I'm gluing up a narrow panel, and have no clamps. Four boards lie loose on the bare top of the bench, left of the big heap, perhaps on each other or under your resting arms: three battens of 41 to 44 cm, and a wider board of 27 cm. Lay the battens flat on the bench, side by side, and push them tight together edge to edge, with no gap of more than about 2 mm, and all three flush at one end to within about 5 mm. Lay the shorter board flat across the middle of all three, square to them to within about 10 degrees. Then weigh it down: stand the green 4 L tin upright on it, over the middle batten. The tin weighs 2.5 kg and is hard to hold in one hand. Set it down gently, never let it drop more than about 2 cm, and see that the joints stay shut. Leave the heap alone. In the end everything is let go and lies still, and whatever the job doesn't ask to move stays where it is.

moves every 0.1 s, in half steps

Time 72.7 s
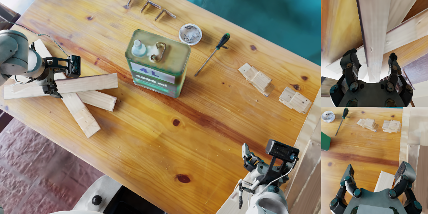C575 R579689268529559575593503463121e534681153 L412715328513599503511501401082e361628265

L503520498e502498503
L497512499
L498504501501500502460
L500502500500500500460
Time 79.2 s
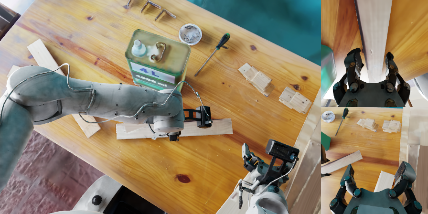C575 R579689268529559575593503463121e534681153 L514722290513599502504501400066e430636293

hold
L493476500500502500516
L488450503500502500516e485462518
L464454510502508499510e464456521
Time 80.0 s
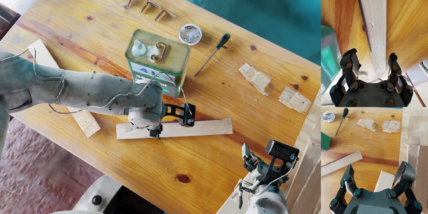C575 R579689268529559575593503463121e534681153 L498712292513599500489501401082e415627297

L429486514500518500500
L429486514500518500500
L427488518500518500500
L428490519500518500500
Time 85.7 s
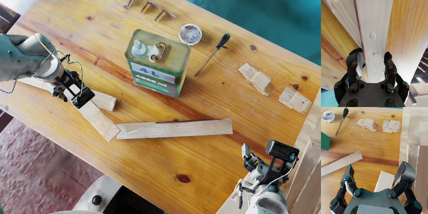C575 R579689268529559575593503463121e534681153 L427713319511599492431502428057e380592287

L560500453500484500490e527486514
L558500456501486502490
L561500454500484500490
L564500455499484498490
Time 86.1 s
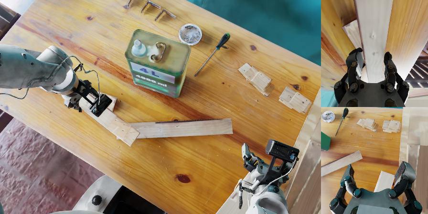C575 R579689268529559575593503463121e534681153 L439713311512599494441502419057e385590290

L560500453498486501490
L561500454498486501490
L563500453500484500490e530508515
L561500454500484500490e527514514
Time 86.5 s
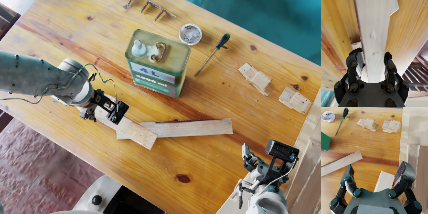C575 R579689268529559575593503463121e534681153 L451713302512599496452502412057e392590293

L562500452499484498490
L564500455499484498490
L561500454500486500490
L562500456500486500490
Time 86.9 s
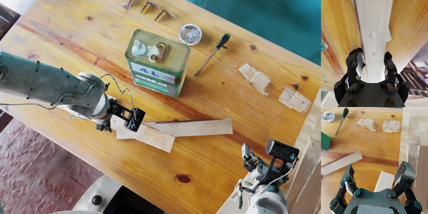C575 R579689268529559575593503463121e534681153 L463713294513599497464502407057e400593296

L565500457498484501490
L566500459500486500490e546526515
L566502463500486500490e545530513
L567502460497486499490
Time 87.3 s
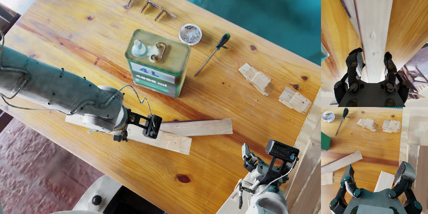C575 R579689268529559575593503463121e534681153 L476713286512599498475501403057e410597299

L569500464499486498490
L568500466499486498490
L568500466500486500490
L569500468500486500490
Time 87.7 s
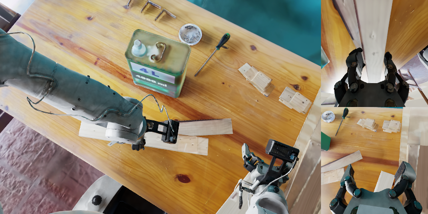C575 R579689268529559575593503463121e534681153 L489713280513599500486501401057e422601300

L571500467500488500490e553536499
L569500468500486500490e549540497
L567500467499486498490
L543500479499492498490
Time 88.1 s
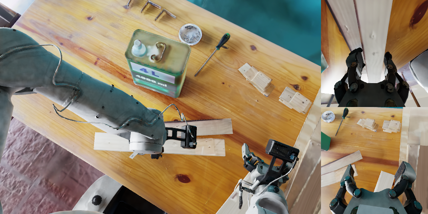C575 R579689268529559575593503463121e534681153 L502713274513599501495502400057e432606299

L535500484499494498490
L535502484500492500490
L538500482500492500490
L530500484500494500490
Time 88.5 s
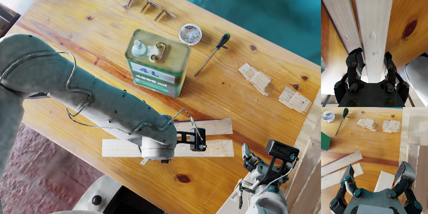C575 R579689268529559575593503463121e534681153 L508713271513599502500502400057e438609298

L517500493
L510506494
L510512497500496500490
L509512495
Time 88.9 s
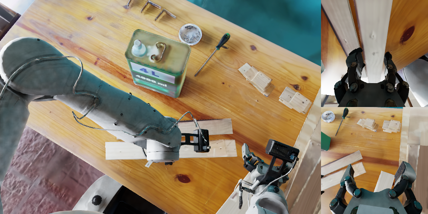C575 R579689268529559575593503463121e534681153 L510715270513599502502502400057e441610297

L509512495
L510510497
L510510497500498500490
L510510497e503518498
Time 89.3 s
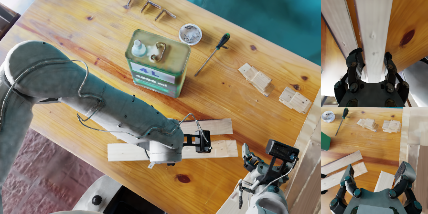C575 R579689268529559575593503463121e534681153 L512717270513599502503502400057e442612296

L505508497e499516498
L502504496
hold
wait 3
L497506502500498500490
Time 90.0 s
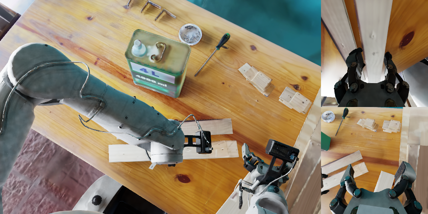C575 R579689268529559575593503463121e534681153 L512718269513599502504502400057e442614296

L493514504
L493520504
L493520504500498500490
L496516500
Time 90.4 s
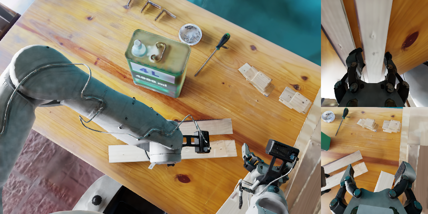C575 R579689268529559575593503463121e534681153 L512721270513599502505501400057e442616296

L497510502
L498506501500498500514
L498504501500500500513
L498502501500500500511
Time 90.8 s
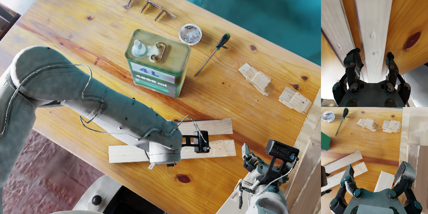C575 R579689268529559575593503463121e534681153 L511721270513599502505501400068e442616296

hold
L493476504500500500511
L488452507500500500511
L468456521500504500507
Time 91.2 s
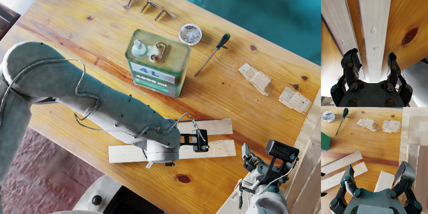C575 R579689268529559575593503463121e534681153 L509717271513599502505501400079e438613297

L451474531502506499500
L435490539501506502500e429488517
L436492538500506500500e425492512
L435492536500504500500
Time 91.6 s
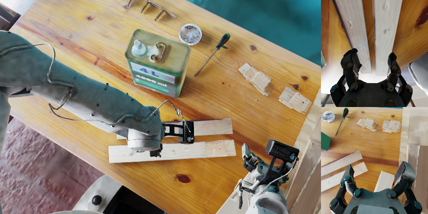C575 R579689268529559575593503463121e534681153 L498714278513599502500502400079e426610300

L436492533500506500500
L435490536500506500500
L436490538500506500500
L436490538500506500500
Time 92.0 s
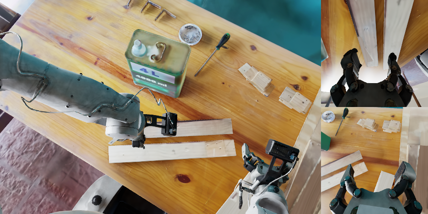C575 R579689268529559575593503463121e534681153 L485712285513599501495502400079e412606300

L436492538500506500500e424496489
L436492538e422500486
L437492535498504501500
L436492533500506500500
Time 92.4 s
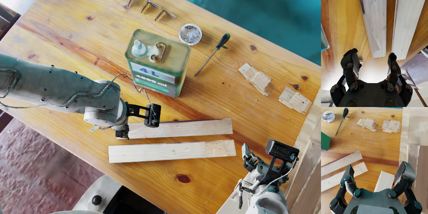C575 R579689268529559575593503463121e534681153 L473711292513599500490501400079e398605297

L435494539500506500500
L435496536500504500500
L436494538500504500500
L436496538500504500500
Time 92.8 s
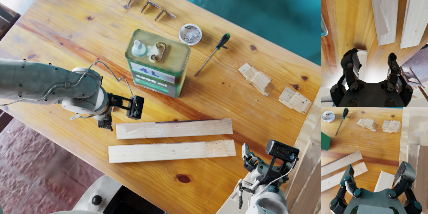C575 R579689268529559575593503463121e534681153 L460710299513599499486501401079e386603292

L437496539500504500500e441508467
L436498538500504500500e443512466
L436500538500504500500
L437500535500504500500
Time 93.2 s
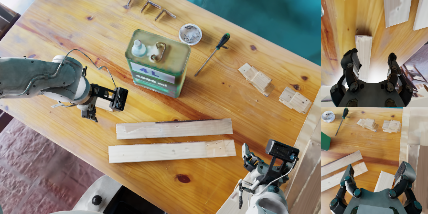C575 R579689268529559575593503463121e534681153 L447710306513599499481501402079e376604286

L436500538500504500500
L436500538500504500500
L435502539502504499500
L436502538502504499500
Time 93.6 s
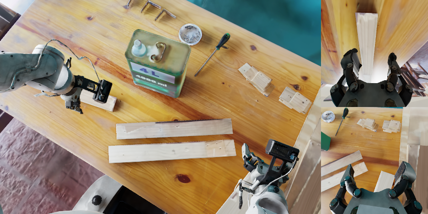C575 R579689268529559575593503463121e534681153 L435710314513599499476502403079e369604281

L436502538500504500500
L436500538500506500500
L436500538
L460500523
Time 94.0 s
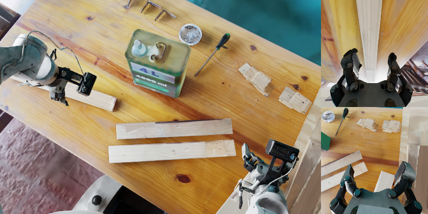C575 R579689268529559575593503463121e534681153 L423710320513599498473502404079e365605277

L467500519500502500500
L467500519
L462500522500502500500
L472500516
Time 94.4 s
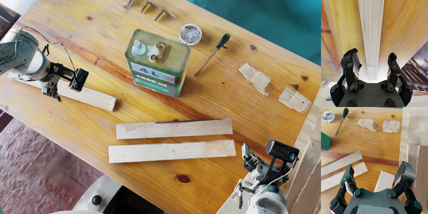C575 R579689268529559575593503463121e534681153 L417710324513599498471502404079e364605275

L478500513
L480500509500502500500
L483500507
L485500506
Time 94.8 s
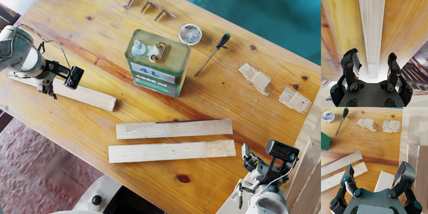C575 R579689268529559575593503463121e534681153 L414711326513599498469502405079e364605275

L488500507
L488500507
L488500507
L489500504500502500500
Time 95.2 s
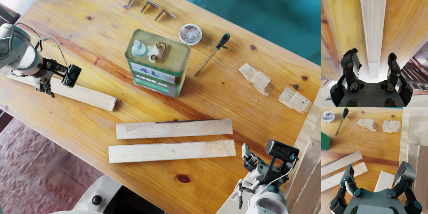C575 R579689268529559575593503463121e534681153 L411711327513599498469502405079e364605275

L494500501
hold
hold
hold
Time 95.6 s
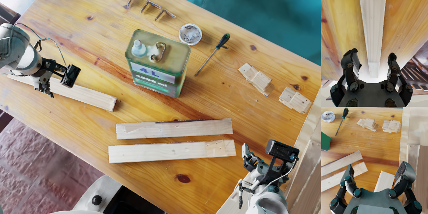C575 R579689268529559575593503463121e534681153 L411711327513599498468502405079e364605275

R495512480491506505479 L500514500
R489522458481510511479 L500530500
R483526447478512513485 L500540500
R484524445478514513500 L499544498
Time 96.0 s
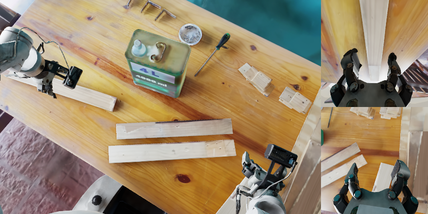C575 R577693259529571565589504455100e534681152 L411716328514599498469502405079e366606277

R483528443476514514500 L496538498
R484528445476514514500e513496487 L495532496
R484528445478514513500e521494485 L498520497
R484526442477512512500 L499512498
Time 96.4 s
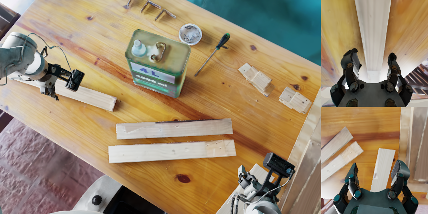C575 R574699248526583549583506445100e539678149 L411721328513599498469502405079e368607279

R483528443475514513500 L500506500500498500460
R486528441474512511500e692394444 L500504500500498500460
R495528436471508506500e652394470 L499502498498500501465
R492526440473510509500 L499502498499500503480
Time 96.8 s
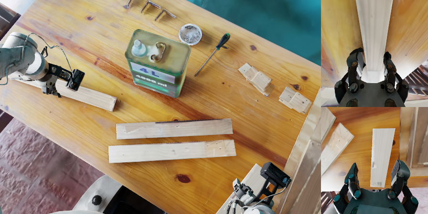C575 R570705236521593530577503436100e566663140 L411721328513599498470502405054e368607279

R492524447476510510500 L502476496501500502480
R493522453479510508500 L507452491500500500480
R496512474489504504500 L533456481
R499504491 L555472472502496499490
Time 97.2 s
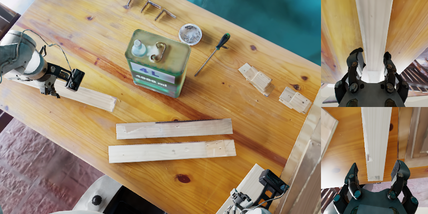C575 R568709229517597519574500432100e575654140 L414715325512599497471501404054e366606277

L564488460502494499490
L563494458
L562498456499498498490
L562498456499496498490
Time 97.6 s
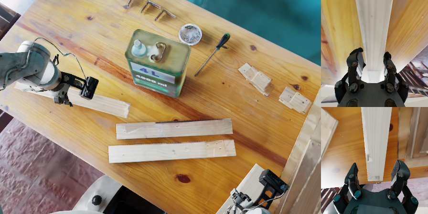C575 R568709229518597519574500432100e575654140 L426714317513599499475502403054e367605278

L561500454500496500490
L560500453500496500490
L560500453
L560500453498498501490
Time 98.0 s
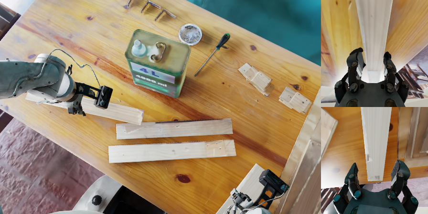C575 R568709229517597519574500432100e575654140 L438714308513599499479502402054e371605282

L560500453498496501490
L560500453500496500490
L560500453499496498490
L560498453499498498490
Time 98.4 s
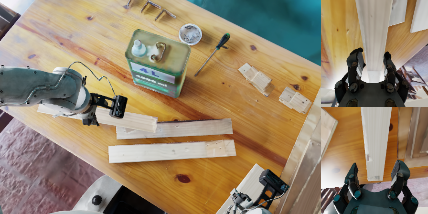C575 R568709229517597519574500432100e575654140 L449714299513599500484502401054e378606287

L560498455500498500490
L560500453500496500490
L560500453500496500490e545522525
L559500451498496501490e545526522
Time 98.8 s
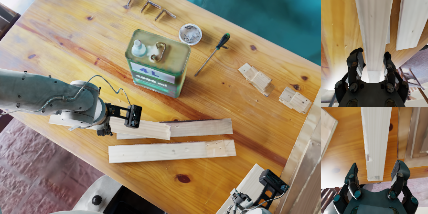C575 R569709229517597519574500432100e575654140 L461714291513599501488502401054e387608293

L561500450
L562500452499498498490
L560498453500496500490
L560498453500496500490
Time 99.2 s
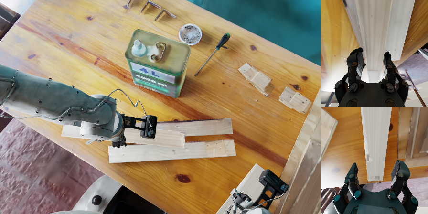C575 R568709229517597519574500432100e575654140 L473714282513599501492502400054e398612297

L560500453499496498490
L559500454e557532510
L559500454500496500490e560536507
L561500454500494500490
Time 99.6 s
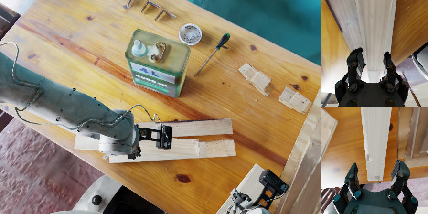C575 R568709229517597519574500432100e575654140 L484714274513599501496502400054e410617299

L560500453
L561498454500496500490
L560498455500494500490
L560500455499496498490
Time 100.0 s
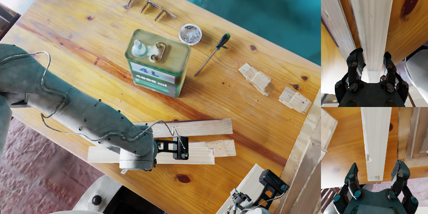C575 R568709229517597519574500432100e575654140 L496714265513599502500502400054e423622298

L559500454497496499490e561534485
L557500455498494501490e562534482
L538500470
L532502476
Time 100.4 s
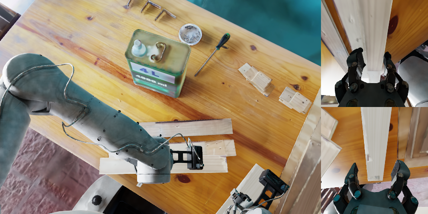C575 R568709229517597519574500432100e575654140 L505714258513599502503501400054e434627296

L531506477
L533506473500498500490
L523504480
L519504484
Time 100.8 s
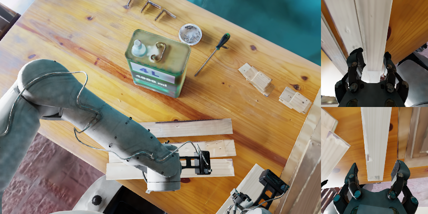C575 R568709229517597519574500432100e575654140 L511716254513599502504502400054e440629294

L515506486
L514506489
L513506490
L511504491500498500490
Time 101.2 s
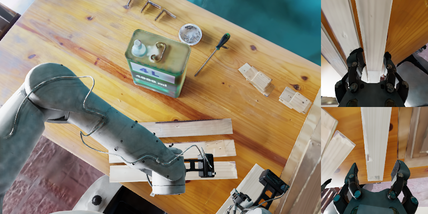C575 R568709229517597519574500432100e575654140 L513717252513599502504502400054e443630292

L510504489
L510504489
L509502492
L505502497
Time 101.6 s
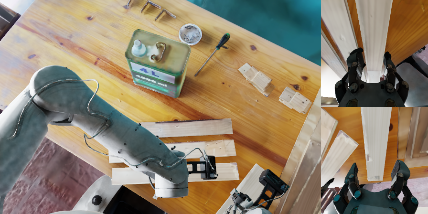C575 R568709229517597519574500432100e575654140 L515718251512599502505502400054e444631291

hold
hold
hold
L502506499
L503514501
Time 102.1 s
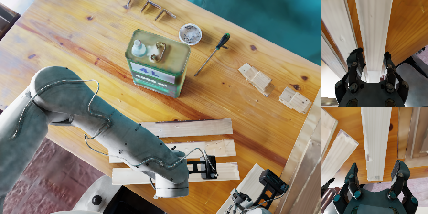C575 R568709229517597519574500432100e575654140 L515718251513599502505501400054e445631291

L501518502
L500520500
L500514500
L499510498
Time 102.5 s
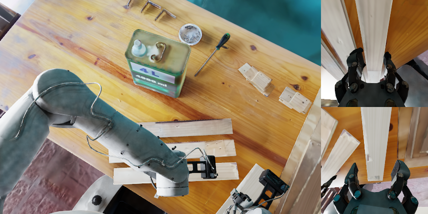C575 R568709229517597519574500432100e575654140 L516721251513599502505501400054e445633290

L500506500500500500514
L499504498500500500513
R500516500500500500494 L498500501500500500510
R500530500500502500494
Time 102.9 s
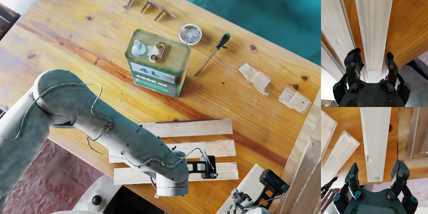C575 R569710229518597519573500432096e574654140 L516722251513599502505501400065e446633290

R498542497 L498496501514500501500
R499542498 L498492504529500502500
R496538498 L498488497533502501500
R497532499 L500488500533502501500
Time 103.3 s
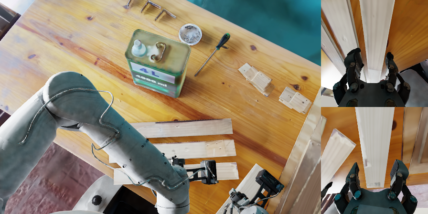C575 R569718229518597519573500431094e571657139 L515720252512597521506520402065e451630288

R497520499e497502499 L499494517520502502500
R497512499e500498500 L499496533507502500500
R500506500500500500460 L496498549
R501502502500500500460 L498500548
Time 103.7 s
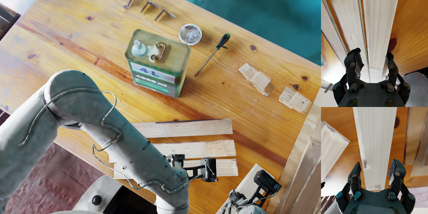C575 R569720228518597518573500431079e571658139 L515719258512596526505525403065e453627288

R500500500500500500470 L499500545
R500500500500500500479 L498498543
R498474501500500500479 L498498536
R497448502500500500479 L500498528
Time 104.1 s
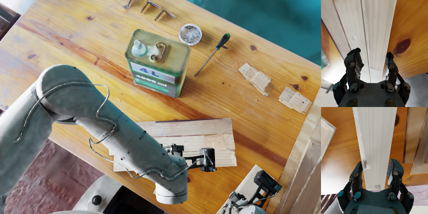C575 R568718228517597517573500431074e572657140 L515720264512596526505525403065e449626291

R494446513503494498490 L500494512
R488460519503490498490 L501492502
R478478522502486499490 L501478495
R476488526502484499490 L501466490
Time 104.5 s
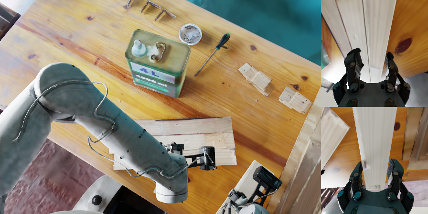C575 R565711231516597519577500436074e575655143 L514717265512596526506526404065e449624291

R473494525502484499490 L497452499498504501540
R472496523502486499490e512498528 L489444513498506501540
R473498525500484500490 L482440529498506501540
R473498525500484500490 L477438532497506502524
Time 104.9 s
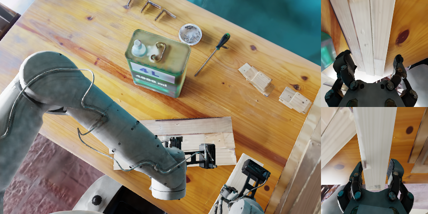C575 R560711235514597521583500445074e577656148 L512707267511596524501524403112e445617294

R473498525502486499490 L475438533497506502512
R473498525502486499490 L476438535498506501500e464438517
R473498525500484500490 L475438533499506503500e464434514
R473498525500484500490 L476438538499508503500
